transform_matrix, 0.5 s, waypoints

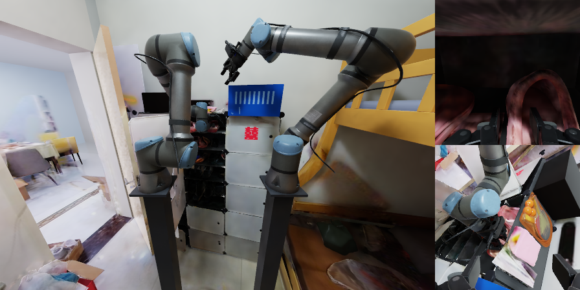R 356 -33 526, 48 57 -67, 67 26 70, 88. L 615 83 201, 99 -12 -11, -12 -99 0, 40. Camera -562 6 387, 95 0 -30, 0 -100 0
right matrix: -0.574 0.666 0.477 0.356 0.778 0.261 0.571 -0.033 0.256 0.699 -0.668 0.526; gripper: 0.088
left matrix: 0.108 -0.117 0.987 0.615 -0.017 -0.993 -0.116 0.083 0.994 -0.005 -0.109 0.201; gripper: 0.040

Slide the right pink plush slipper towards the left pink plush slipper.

right matrix: -0.574 0.665 0.477 0.356 0.778 0.262 0.571 -0.033 0.255 0.699 -0.668 0.526; gripper: 0.087
left matrix: 0.107 -0.117 0.987 0.621 -0.018 -0.993 -0.116 0.083 0.994 -0.006 -0.108 0.200; gripper: 0.041
